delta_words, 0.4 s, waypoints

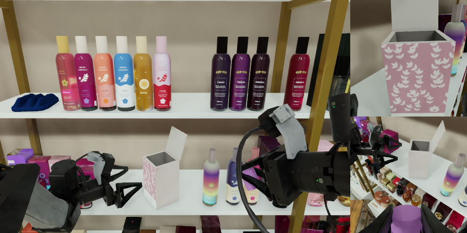R 130 219 364, -60 38 70, 76 1 65, 26. L -133 391 601, 83 -1 55, 55 2 -83, 97. Camera 498, 0 32 95, 100 0 0

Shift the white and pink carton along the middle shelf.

R right 0 close 26 L right 23 down 8 away 5 tipnear 2 cw 2 open 1
